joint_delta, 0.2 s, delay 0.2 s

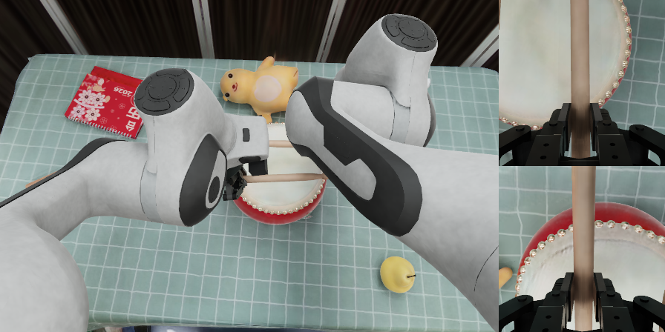R joints 12 10 -1 -121 11 133 44, 559 -116 202, 0 14 -99, -100 -8 -1, 15. L joints 23 -3 -45 -138 -22 142 32, 466 35 207, 5 -23 -97, -99 -14 -2, 15. Camera 247 1 847, 36 3 -93, 9 -100 1

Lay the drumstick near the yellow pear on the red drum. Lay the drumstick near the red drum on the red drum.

R519556511524499525532485 L507594521528570531524485
